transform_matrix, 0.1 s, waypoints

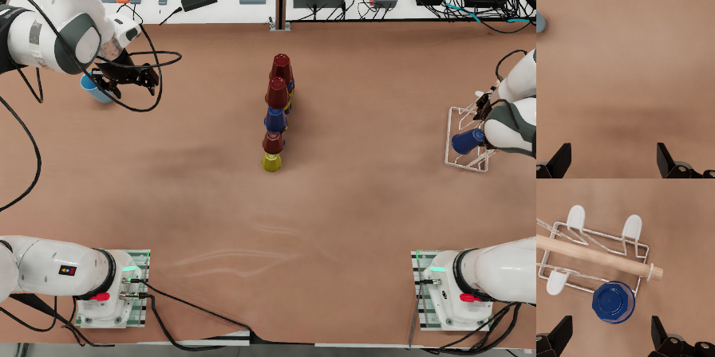R 388 -579 193, 5 -20 -98, -100 -1 -4, 82. L 455 397 299, 0 1 -100, 10 -100 -1, 88. Camera -52 24 1048, 33 2 -94, 0 -100 -2
right matrix: 0.003 -0.999 0.046 0.388 -0.980 -0.012 -0.197 -0.579 0.197 -0.045 -0.979 0.193; gripper: 0.082
left matrix: 0.995 0.098 -0.004 0.455 0.098 -0.995 0.006 0.397 -0.004 -0.006 -1.000 0.299; gripper: 0.088

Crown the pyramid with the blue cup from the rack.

right matrix: -0.006 -0.999 0.043 0.394 -0.978 -0.003 -0.210 -0.582 0.210 -0.043 -0.977 0.194; gripper: 0.083
left matrix: 0.995 0.099 -0.003 0.455 0.099 -0.995 0.006 0.397 -0.003 -0.006 -1.000 0.299
